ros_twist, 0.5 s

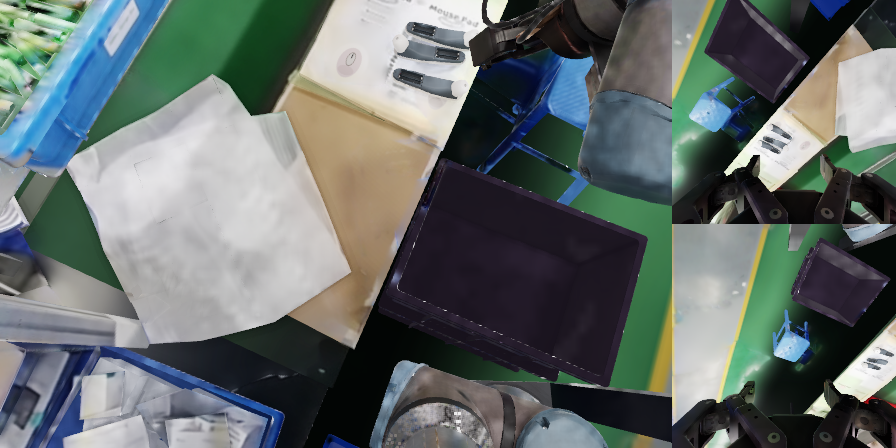R 373 -303 533, 49 -1 -87, -1 100 -1, 88. L 446 295 455, 38 8 -92, -26 96 -2, 78. Camera 111 487 912, 27 2 -96, 2 -100 -1

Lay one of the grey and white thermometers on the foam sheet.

right_twist: {linear: {x: 0.000, y: 0.000, z: 0.000}, angular: {x: 0.00, y: 0.00, z: 0.00}}
right_gripper: {position: 0.088}
left_twist: {linear: {x: 0.176, y: 0.008, z: -0.235}, angular: {x: -0.19, y: 0.27, z: 0.77}}
left_gripper: {position: 0.060}
